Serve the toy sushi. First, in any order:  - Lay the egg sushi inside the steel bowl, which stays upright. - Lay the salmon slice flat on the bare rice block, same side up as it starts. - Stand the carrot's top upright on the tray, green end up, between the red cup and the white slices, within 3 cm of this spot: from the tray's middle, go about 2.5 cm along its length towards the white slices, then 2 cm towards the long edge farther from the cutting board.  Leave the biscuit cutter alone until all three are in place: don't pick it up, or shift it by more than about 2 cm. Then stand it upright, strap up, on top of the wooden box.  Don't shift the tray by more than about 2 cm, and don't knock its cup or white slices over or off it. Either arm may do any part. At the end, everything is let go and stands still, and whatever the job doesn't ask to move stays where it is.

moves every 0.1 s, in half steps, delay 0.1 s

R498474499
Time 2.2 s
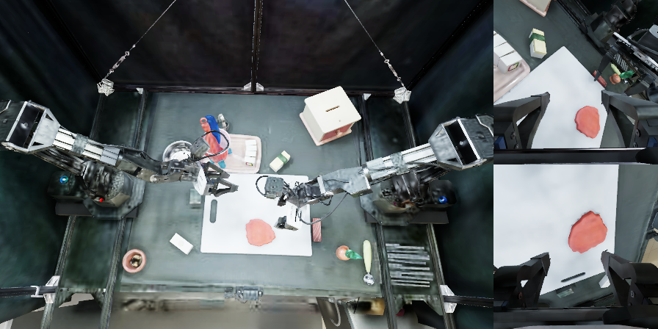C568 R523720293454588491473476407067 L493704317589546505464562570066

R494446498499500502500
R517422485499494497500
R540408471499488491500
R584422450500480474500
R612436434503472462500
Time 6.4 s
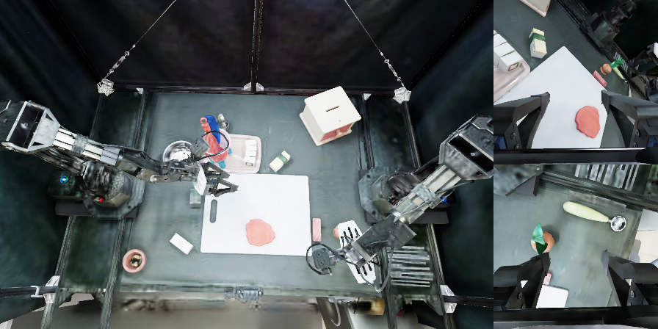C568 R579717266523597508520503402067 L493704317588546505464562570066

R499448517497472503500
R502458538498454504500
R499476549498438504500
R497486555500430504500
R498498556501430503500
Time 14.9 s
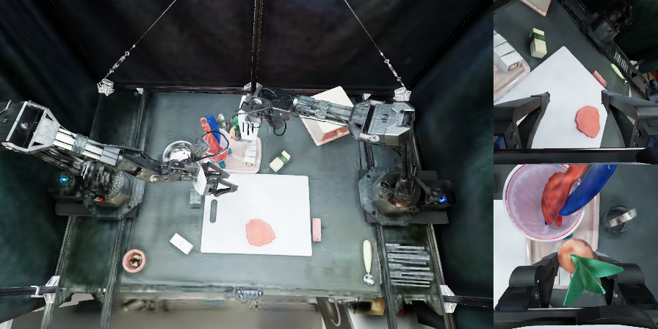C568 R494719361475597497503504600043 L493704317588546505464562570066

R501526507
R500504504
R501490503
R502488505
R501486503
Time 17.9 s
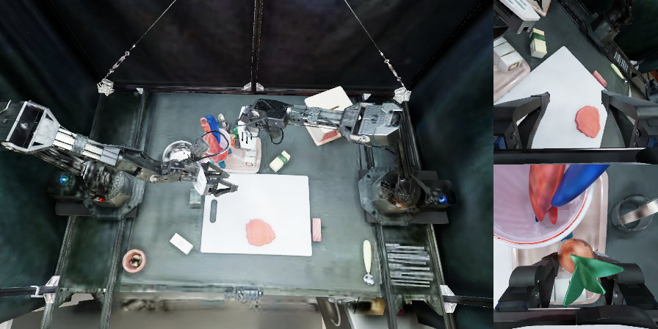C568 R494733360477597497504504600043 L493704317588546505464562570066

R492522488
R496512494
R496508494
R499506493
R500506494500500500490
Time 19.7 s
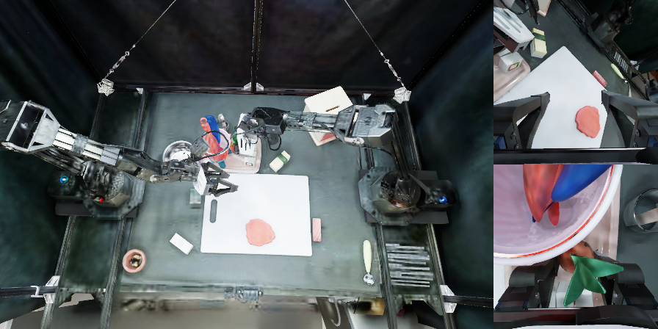C568 R493741359476597497504504600044 L493704317588546505464562570066

R496492498499500502510
R494484500
R495444502502500505500
R494402504503500508500
R500356506505500509500
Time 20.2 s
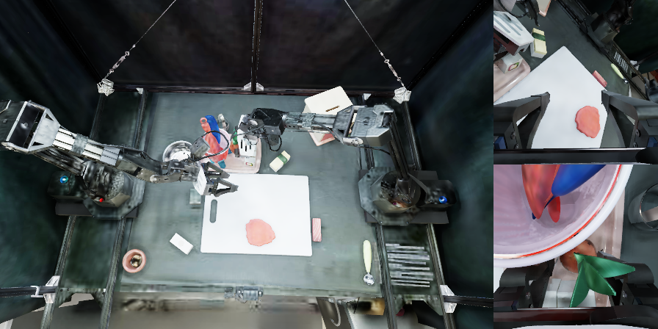C568 R494742358478597496504505600056 L493704317588546505464562570066

R501324509506502511500
R518336494504498506500
R531356478504494502500
R562392439505484487500
R589418407508474475500
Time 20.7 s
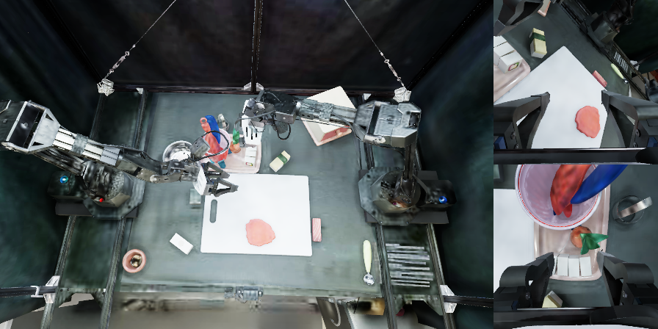C568 R499716356480598496502505600056 L493704317588546505464562570066

R607446378512462462500
R614462367514458456500
R615470375520454452500
R614476383523450449500
R607482389529446451500
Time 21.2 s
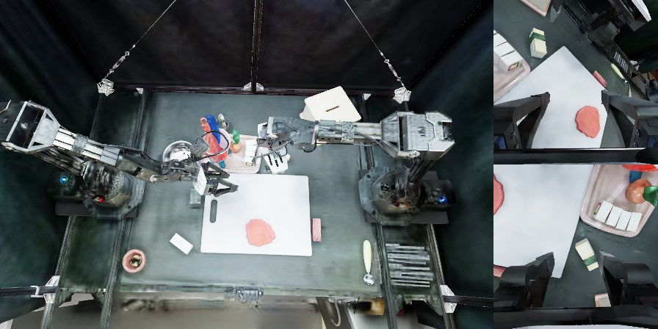C568 R523709331514599504473500596056 L493704317588546505464562570066

R602488395531444452500
R596492404534442460500
R592496410535440463500
R586506414537438468500
R581516419536436470500
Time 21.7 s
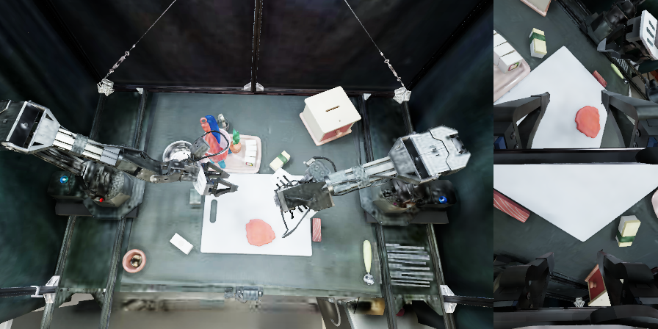C568 R544710308538585538434496575056 L493704317588546505464562570066

R574528420534432475500
R569536423533430479500
R562552430528430484500
R554564438525434487500
R537574457518446488500
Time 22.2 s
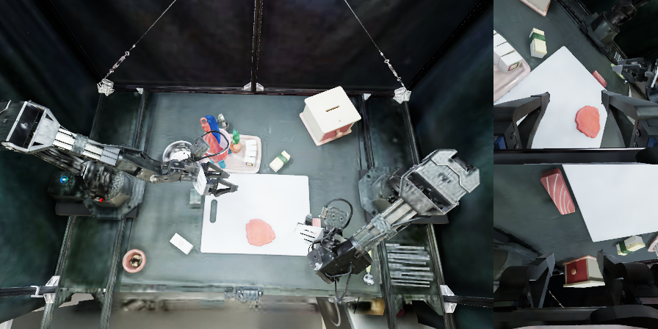C568 R559719291522566572405497531056 L493704317588546505464562570066

R524580473514458488500
R508566490507478494500
R503552499503490497500
R500528500
R501508503
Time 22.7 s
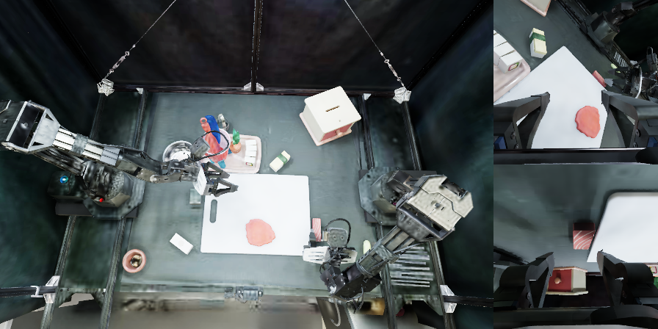C568 R563734286509561579400502509056 L493704317588546505464562570066

hold
R501496503
R501494503
R501494503
R501494503
R501494503
R501494503
R501496503
hold
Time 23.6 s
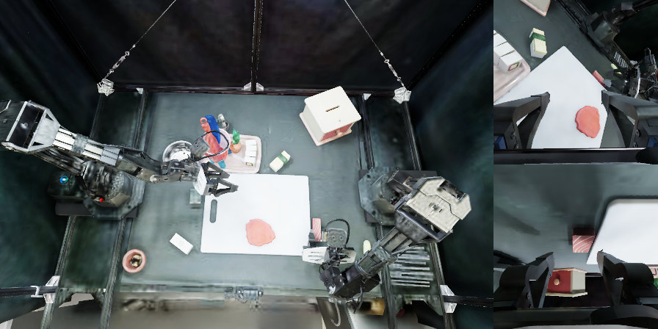C568 R563735286508561579400502509056 L493704317588546505464562570066

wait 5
R499508502
R498516504502500501500
R498518504
R501518503
R501518503
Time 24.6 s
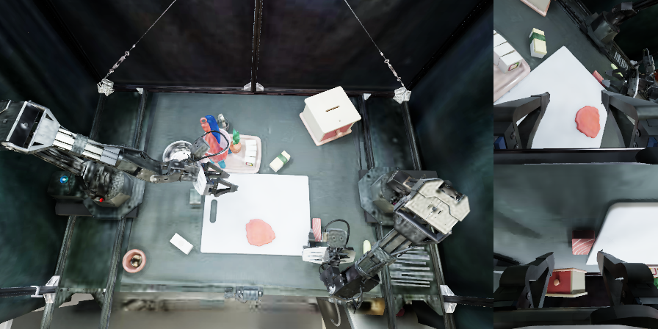C568 R563736286507560580400501509056 L493704317588546505464562570066

R501516503
R502516501
R501516503
R501516503
R500514500
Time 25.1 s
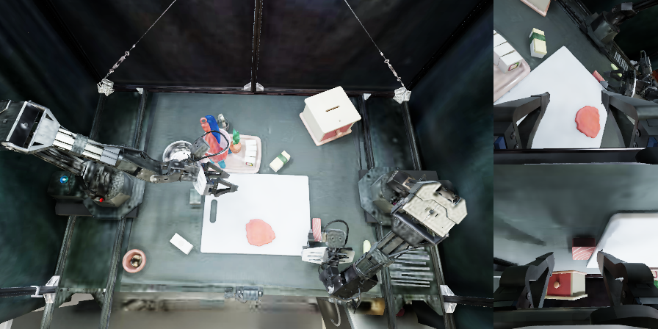C568 R563738286507560580400501509056 L493704317588546505464562570066

R501512503
R501512503
R501510503
R501510503
R501510503
R501510503
R503510503
R501510503
R500506504
R500502504
R503502503502500496476
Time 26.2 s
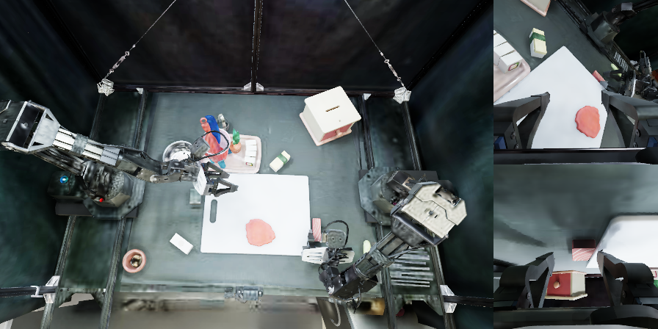C568 R563739286507559580400500508056 L493704317588546505464562570066

R506502502501500498476
R506502502499500497486
R507502499
R505508498
R504512500
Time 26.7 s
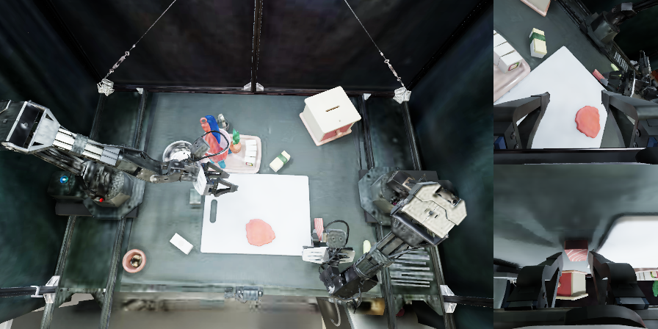C568 R564739287507559580400501508032 L493704317588546505464562570066

R502516501
R504518502
R504514502503502499478
R504510502503502499478
R504508502502502496483
